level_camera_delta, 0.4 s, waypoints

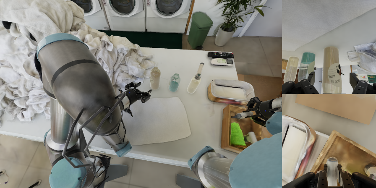R 492 671 232, -4 98 21, 19 21 -96, 23. L -22 659 405, 59 44 68, -75 0 66, 77. Camera 767, -6 87 48, 100 7 0

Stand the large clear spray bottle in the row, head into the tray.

R499515499500500500477 L500501500500500500500
